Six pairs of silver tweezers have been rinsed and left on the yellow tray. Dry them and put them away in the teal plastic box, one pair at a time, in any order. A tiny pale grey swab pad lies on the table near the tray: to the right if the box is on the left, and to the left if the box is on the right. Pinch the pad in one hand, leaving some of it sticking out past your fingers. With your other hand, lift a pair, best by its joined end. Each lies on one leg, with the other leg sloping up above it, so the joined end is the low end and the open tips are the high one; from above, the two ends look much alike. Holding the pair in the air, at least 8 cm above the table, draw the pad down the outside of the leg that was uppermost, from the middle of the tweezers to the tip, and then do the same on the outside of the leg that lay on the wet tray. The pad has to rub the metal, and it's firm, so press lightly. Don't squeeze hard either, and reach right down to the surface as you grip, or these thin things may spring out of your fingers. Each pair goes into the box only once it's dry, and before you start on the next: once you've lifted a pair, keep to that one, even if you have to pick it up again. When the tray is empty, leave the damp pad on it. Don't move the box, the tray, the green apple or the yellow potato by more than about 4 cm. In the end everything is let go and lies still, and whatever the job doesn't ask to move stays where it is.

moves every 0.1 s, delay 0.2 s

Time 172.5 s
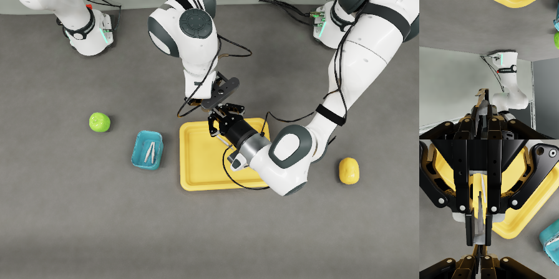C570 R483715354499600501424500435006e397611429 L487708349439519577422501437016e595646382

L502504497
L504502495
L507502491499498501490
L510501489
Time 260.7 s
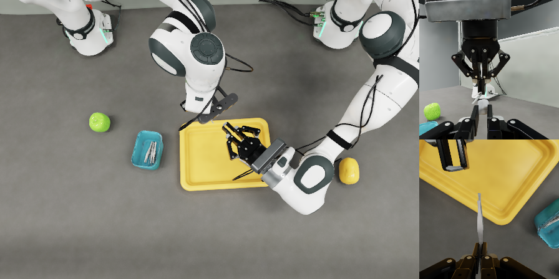C570 R475717352488598515418499443006e390618410 L499716334429490570571495571016e613673373

R416513472507548498495 L526503481552508456490
R419531475507548499495 L527504478558508452490
R431549479507544500495 L528505477561506450490
R442560482506539500495 L530505477563505449490
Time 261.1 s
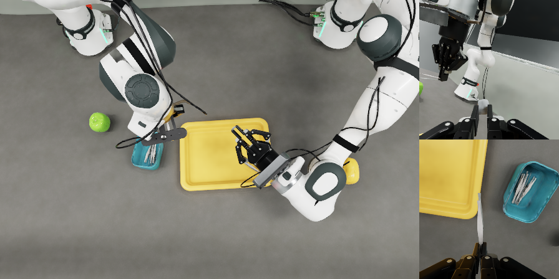C570 R448720342496596528401501484006e379613409 L507711329430484570566446553016e613675373

R467564487504527500495 L532503478564503447490
R488568490502518499495 L535502479564502446490
R506559492500511498495 L536500483562500444490
R515551492499507497495 L535501486560499442490
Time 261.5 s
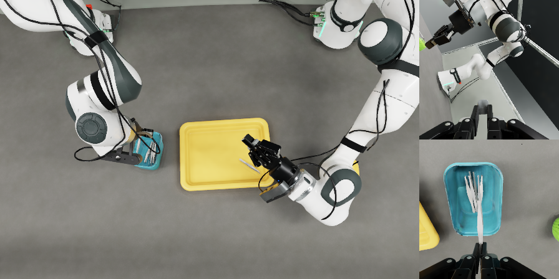C570 R426738338504594535402497518006e373614405 L515708320425476561530404499016e616675373

R516535491499505497495 L534502489558498440490
R515522490498504497495 L534503491556497438490
R515514489498504497495 L532506493552496439490
R514506488498504497495 L524510498537496454490
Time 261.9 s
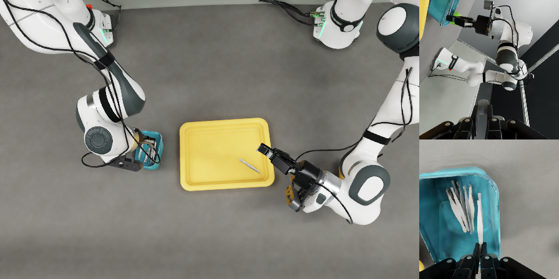C570 R426754339505593536403497522006e374620399 L525703312415484550479423440016e624661374

R514506488498503497495 L524511496536496454490
R514505488498503497495 L520517498529497460490
R514506488498503497495 L518521497526498463490
R513505488498503497495 L514524500515500473490
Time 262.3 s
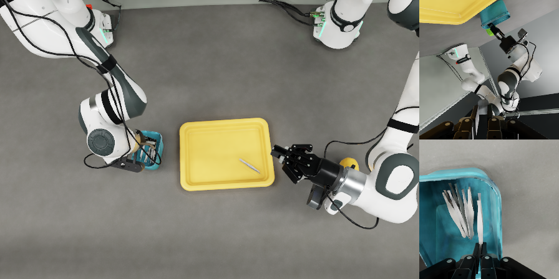C570 R426757339505593536403497522006e375621398 L532698308412503547454472415016e625647378

R513503488498503497495 L511526501506501482490
R513502487497503497495 L510527503501502489490
R513500487497503497495 L510527504499502491490
R513500488498503497495 L510526503499502492490
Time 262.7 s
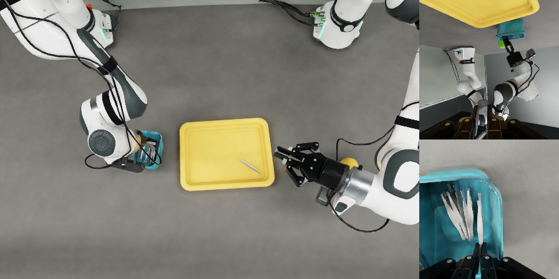C570 R426758340505593536403497523006e375622397 L534697307413512547453498412016e623643380

R511500490499503498495 L510526503498502492490
R508500492 L508522502498501494490
R505501494 L505516501499500496490
R503501496 L501510500
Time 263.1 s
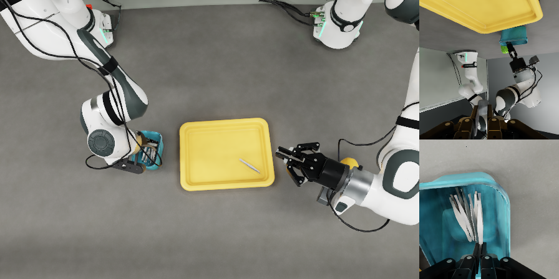C570 R428758338508594534403499524006e375622397 L535700308414516548451500413016e623643380

L499505500
L499502500
hold
R499499502
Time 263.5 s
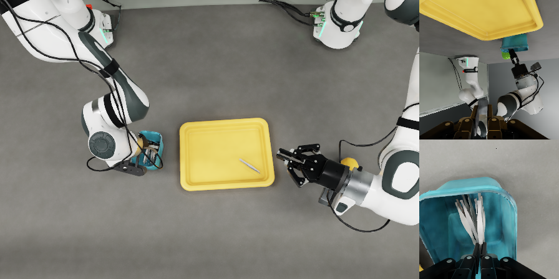C570 R429758336509594534403500526006e376623396 L536704307414519548451501413016e623644379

R499499502
R499499502
R499499502
R499499502
R499499502
R499499502
R499499502
R499499502
R499499502
R499499501
R499499501
hold
R499499501500500500514
R499499501499500500508
R499499501499500500508
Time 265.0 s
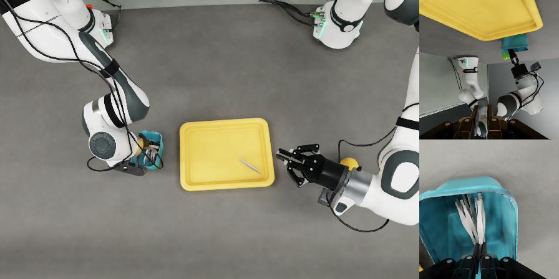C570 R429759336509594534403500526006e376623396 L536704307414519548451501413016e623644379

hold
hold
hold
hold
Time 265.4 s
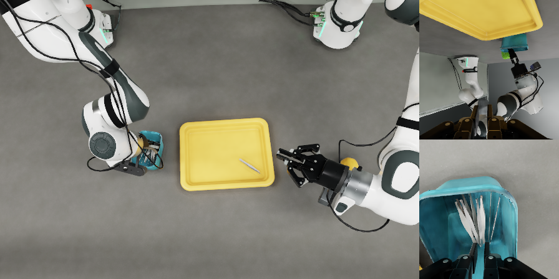C570 R429759336509593534403499526014e376623396 L536704307414519548451501413016e623644379

hold
hold
hold
hold
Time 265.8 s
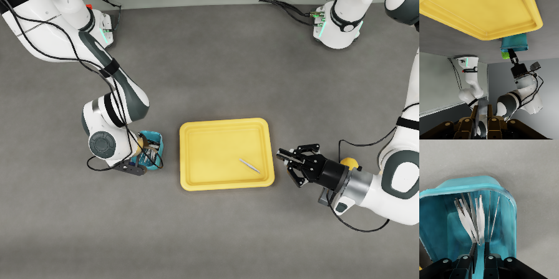C570 R429759337509594534403500526014e376623397 L536704307414519548451501413016e623644379

R500490499
R500481499
R500467499
R499455501
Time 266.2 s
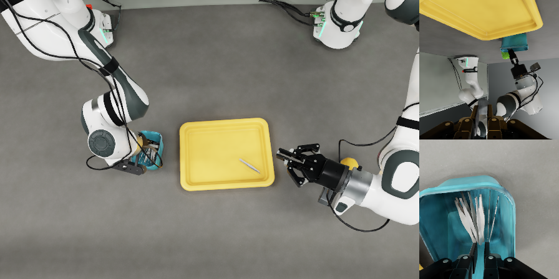C570 R429757336509594533403500526014e375622398 L536704308414519548451501413016e623644380

R503453502501498500500
R508456502501497499500
R526472499499490497500
R543486495498484495500
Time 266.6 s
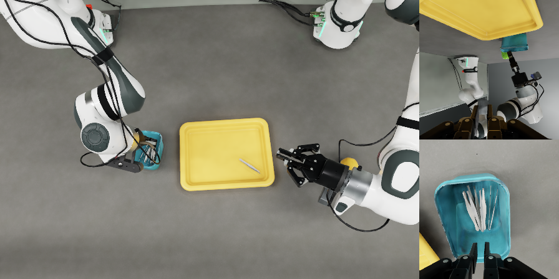C570 R429746335508594532403500525014e375618402 L536704308414519548451501413016e623644380

R567497489495474492500
R583503483492467491500
R594508475489463491500
R599512469487462492500
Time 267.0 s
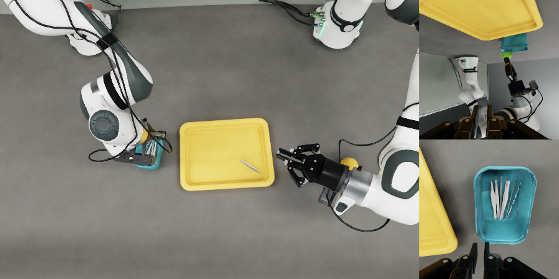C570 R441738336509595529401506510014e377616404 L536704308414519548451501413016e623644380

R600515466486461493500
R600515464485462493500
R599519463483462494500
R599522462482463495500
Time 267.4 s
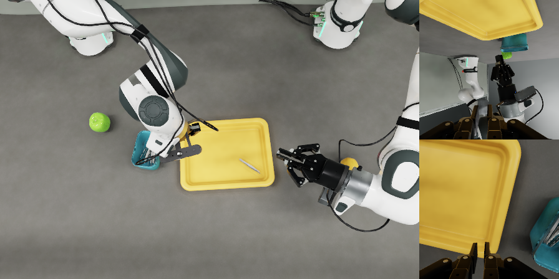C570 R469738333507598517405512472014e388624401 L536704308414519548451501413016e623644380

R593536464482466496500
R587548465482469497500
R570559466485475498500
R554564467487480499500
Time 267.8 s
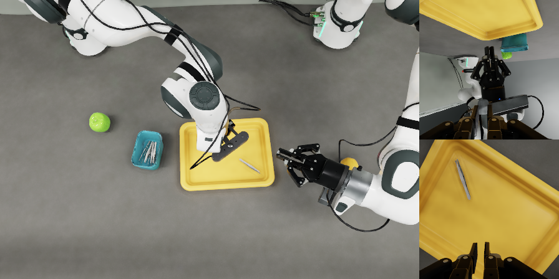C570 R497741328509600502422508438014e402639399 L536704308414519548451501413016e623644380

R532555470491488499500
R515542472494493500500
R504528475496496500500
R498518478497498501500
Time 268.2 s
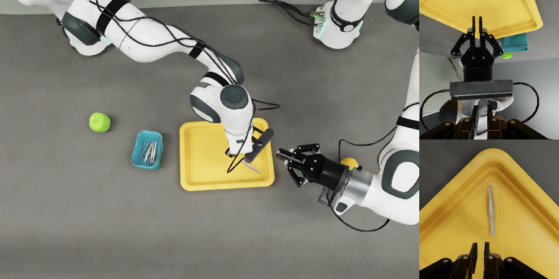C570 R514755325511599493435502424014e413658399 L536704308414519548451501413016e623644380

R496513482
R494512485
R493513487
R492513488
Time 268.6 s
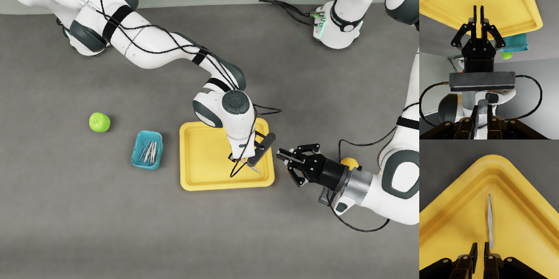C570 R516758322513599491436501423014e414665399 L536704308414519548451501413016e623644380

R492514488
R492514488
R494512488
R498506489
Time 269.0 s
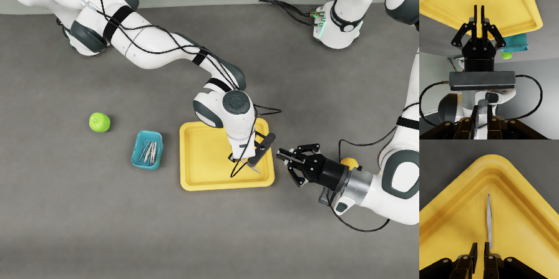C570 R515759322511599491437500423014e415666399 L536704308414519548452501413016e623644380

R501498490
R503492493
R503489496
R502491499
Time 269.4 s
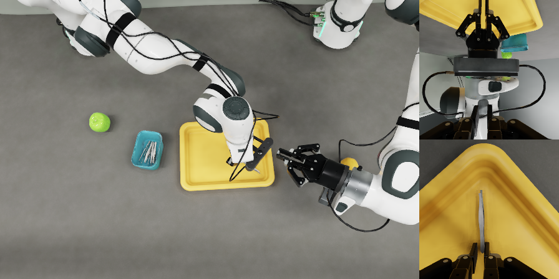C570 R514764320510599490437499422014e415671398 L536704308414519548452501413016e623644380

R501496502
R501499504
R500500504
R499501504
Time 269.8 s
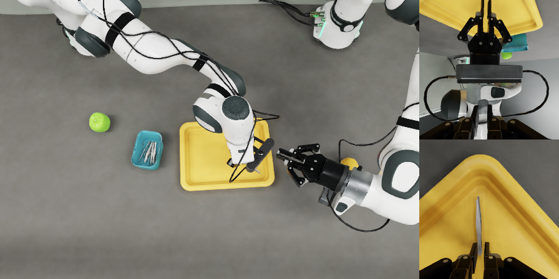C570 R514761318511599489437498422014e415671398 L536704308414519548452501413016e623644380

R499501502
R498501502
R498501502
R498500501
hold
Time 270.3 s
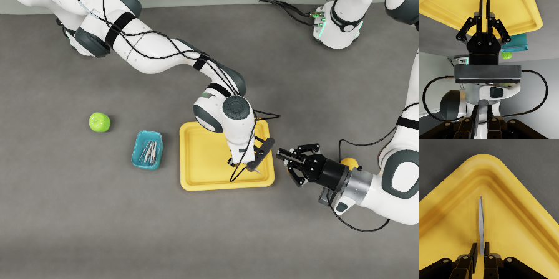C570 R515761319511599490437499422014e415671399 L536704308414519548452501413016e623644380

hold
R499498500
R499498500
R499498500
hold
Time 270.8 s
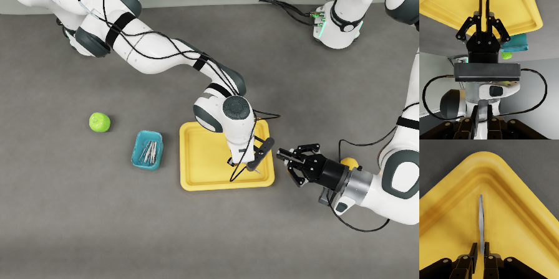C570 R514762319510599490437499422014e415671399 L536704308414519548452501413016e623644380

hold
hold
hold
hold
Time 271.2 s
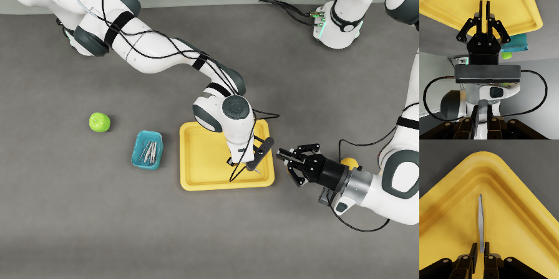C570 R514761319510599490437499422014e415670398 L536704308414519548452501413016e623644380

hold
R501503499500500499512
R501506499500499499512
R501509499500498499511
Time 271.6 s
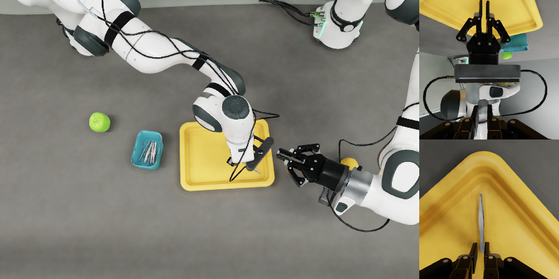C570 R514761319511599490437499422014e415670398 L536704308414519548451501413016e623644380

R501511498
R502512498499497500500
R503510497
R503509497
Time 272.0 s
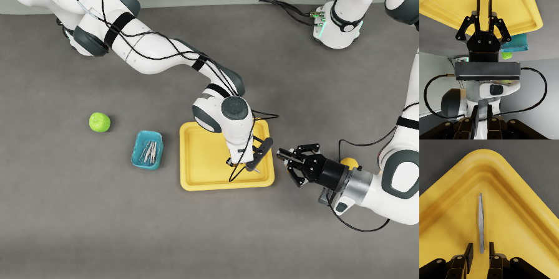C570 R514762319511599490438499422026e415670398 L536704308414519548451501413016e623644380

R504508497
R504507497
R504507497
R504507497
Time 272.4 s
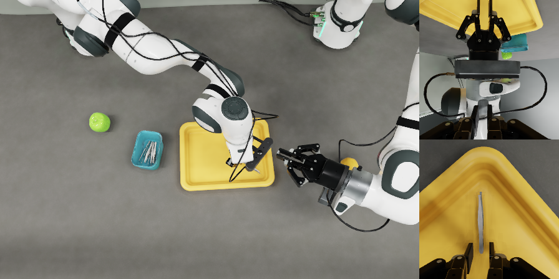C570 R514763319511599490438499421026e415670398 L536704308414519548451501413016e623644380

R504506497
R504504497
R504501497
R504499498
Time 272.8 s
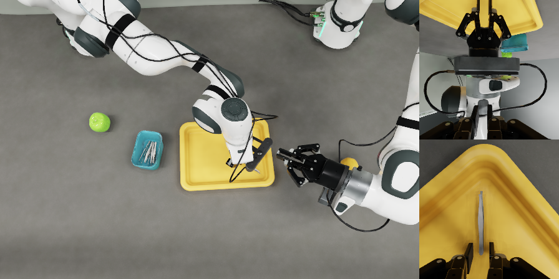C570 R514765319511599490439499421026e415671398 L536704308414519548451501413016e623644380

R503498499
R502498501
R500499501
R498500501
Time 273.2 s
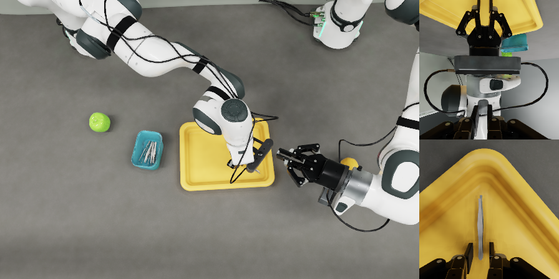C570 R515765318512599489439499420026e415673398 L536704308414519548451501413016e623644380

R497500501
R497500501
R497500501
R498500500
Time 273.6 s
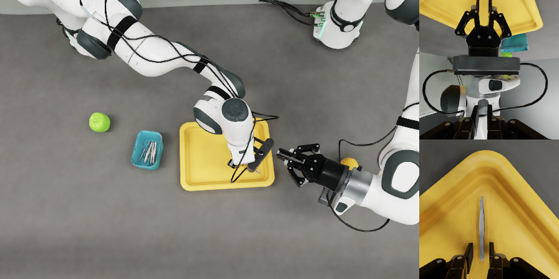C570 R515765319512599489440499420026e415673398 L536704308414519548451501413016e623644380

hold
hold
hold
R499501500
R499503500
R499503500
R499503500
R499503500
R499502500
R499502499
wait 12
R499501499500500500475
R500500499500500500475
R499490499500500500477
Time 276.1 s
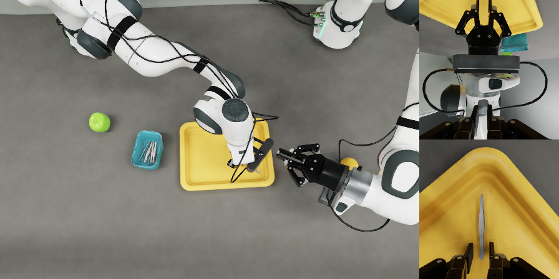C570 R515765319511599490440499420025e415674398 L536704308414519548451501413016e623644380

R500480500500500500492
R498455503500501500495
R496430506500501500495
R485415521501503500495
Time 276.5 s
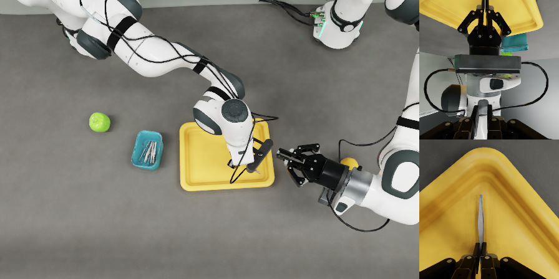C570 R514765318512599489439499421006e415672398 L536704308414519548451501413016e623644380

R477422531502504501495
R460419551503506502495
R444416570504509501495 L494500503500501500490
R431410585504511501495 L488500507500502500490
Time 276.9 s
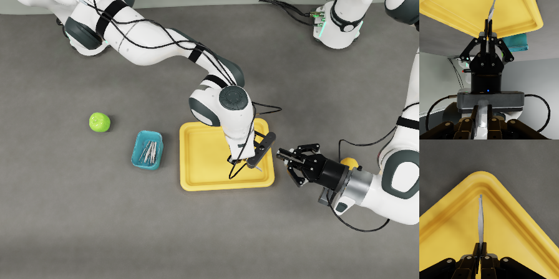C570 R514747317513598487437497422006e411657399 L536704308414519548451501413016e623644380

R420418595504512501495 L475500515500505500490
R414429599504513501495 L464500522500507500490
R423455586503511501495 L450500533500510500490
R436476571502510500495 L440500541499512500490
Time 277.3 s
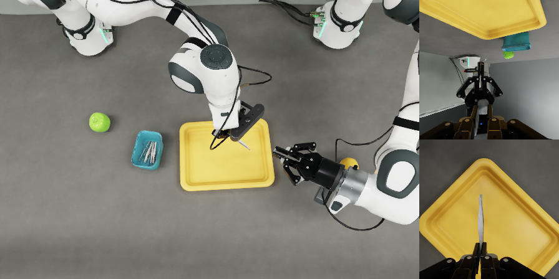C570 R501723333511599487431498428006e399627407 L533704310416519550449501414016e621644380

R458491548501507499495 L438502545499513500490
R476497532501505498495 L441504546499513499490
R489497520502503498495 L449506544499512498490
R495494515502503498495 L456508541499511498490
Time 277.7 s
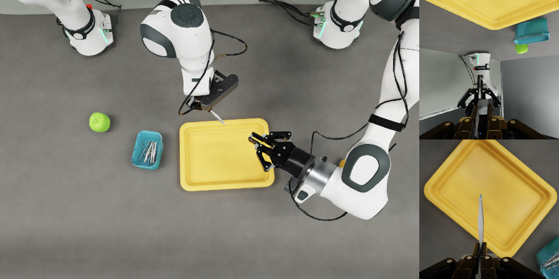C570 R485716349508599486426497433006e387609421 L515702322422518560439500421016e612643380

R498491513502503497495 L463510538499510497490
R499490513502503497495 L467511535499509497490
R499491512 L472513532500508497490
R497492509 L475515529500507497490
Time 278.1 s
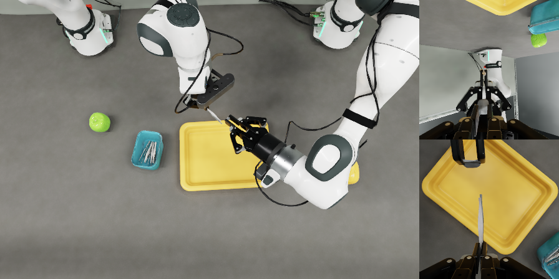C570 R483717351509599487425498434006e385608422 L500701335430517569430499429016e604643381

R497495505 L479517526500506497490
R498498502 L482519523500505497490
L486519519499504497490
R501502499 L489519515499504497490
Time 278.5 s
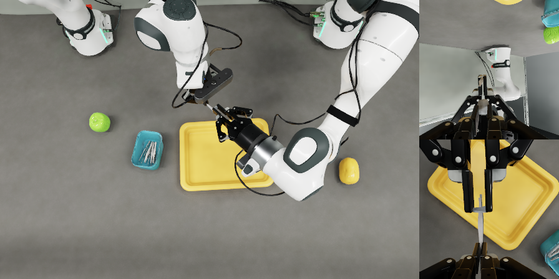C570 R483714354510599488424500435006e384606424 L491702344435517574425499434016e599644382

R502502498 L493516511499503497490
R502501498 L496514508499502498490
R503501498 L498512504
R503501499 L500511502
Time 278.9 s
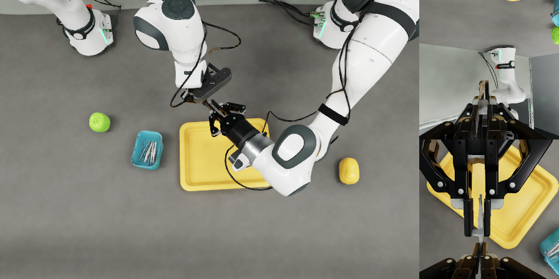C570 R482714354510599488424500436006e383606425 L488704348437517576423500436016e597645382

R503501499 L501511501498501498490
R503501499 L501511501498501498490
R503501499 L501511501498501498490
R503501499 L501510501
R503501499 L500508500
R503501499 L501504499
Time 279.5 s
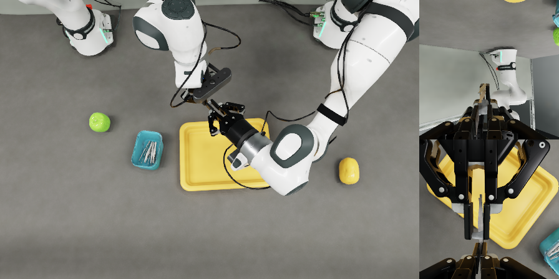C570 R482714354510599488424500436006e383606425 L487706349438518576422500437016e597646382

R503501499 L502502498
R503501499 L502500498
R502501499
R502501499
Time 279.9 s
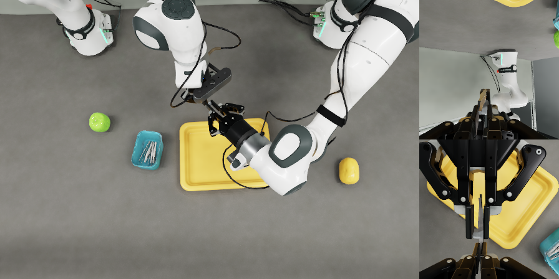C570 R482714354510599488424500435006e383606425 L487707349439519577422500437016e597646381

hold
hold
hold
hold
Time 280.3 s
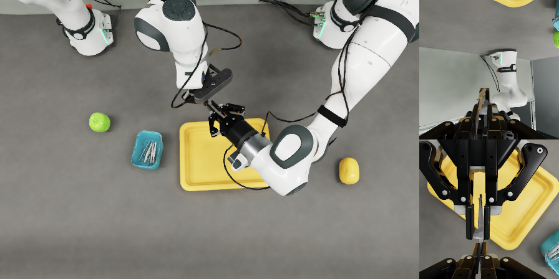C570 R483715353510599488424500436006e384606424 L488707349438519576422500437016e598646381

hold
L500502500
L500504499
L500506499
L500508499
L500508499
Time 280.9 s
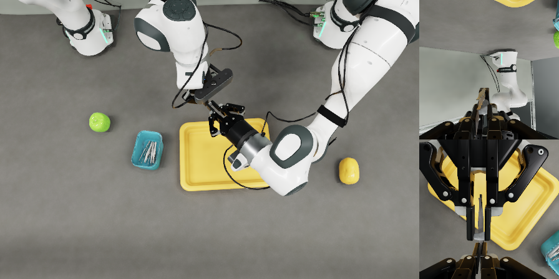C570 R483715353510599488424500435006e384607424 L488707349439519577422500437016e597646381

L499507498
L501506496
R499499499 L502505494500499500490
R499499499 L505505491500498500490
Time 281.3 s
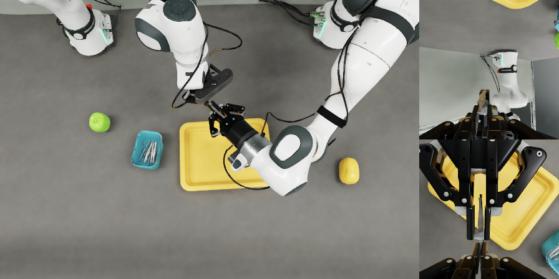C570 R483715354510599488424500435006e384607424 L488708349439519577422501437016e598647381

R499499499 L508504487
R499499499 L511504484500496500490
R499499499 L514504482500496500490
R499499499 L514504483500496500490
R499499499 L513503484500496500490
R499499499 L511503487500497500490
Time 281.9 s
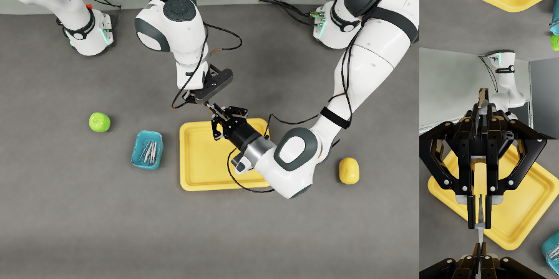C570 R483715354510599488424500435006e384607424 L490708346437519575423501436016e599647381

R498499499 L508503490
R498499500 L506503493
R498499500 L504502495
L503502496
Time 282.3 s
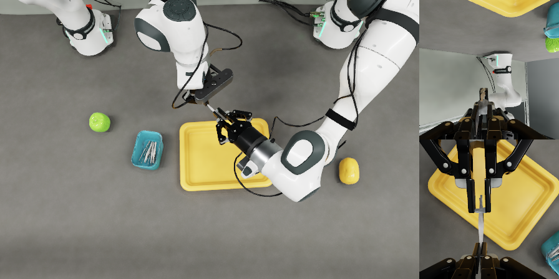C570 R483715353510599488424500435006e384607424 L493708343435519574425501434016e601647380

L503502497
L503502497
L503502497
L502502497
L502502498
hold
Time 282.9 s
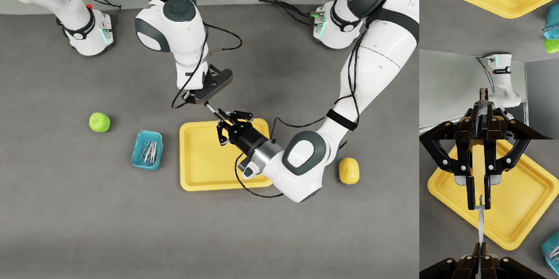C570 R483715353510599488424500436006e384607424 L493708342435520573425501434016e601647380

hold
L497499501
L497499501
L497499501
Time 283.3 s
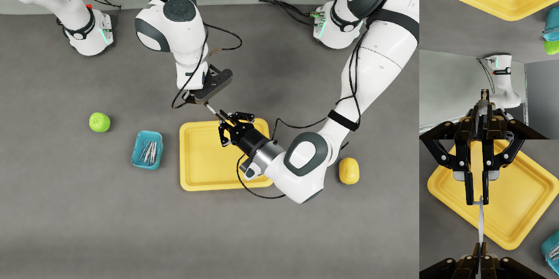C570 R483715353510599488424500436006e384607424 L494709342435520573425501433016e601647380

L497499501
L498499501
L498499501
hold
hold
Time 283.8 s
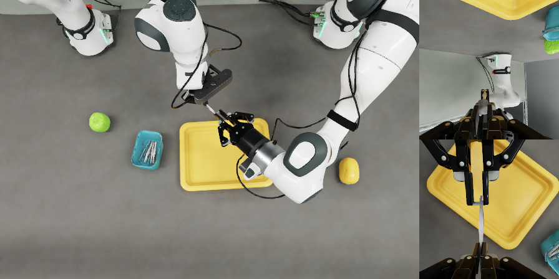C570 R483715353510599488424500436006e384607424 L494709342435519573426501433016e601647380

L502500498
L504500495500498500490
L508498491
L512498487500497500490
L517496483499496500490
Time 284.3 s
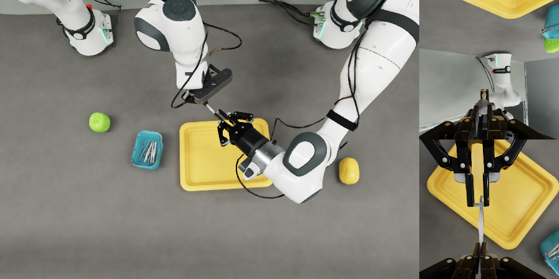C570 R483714353510599488424500435006e384606424 L494709342434519573426501433016e601647380

L521494480500495500490
L517496484493498506490
R499503500 L512498490487500511490
R499504500 L507504496471505524490
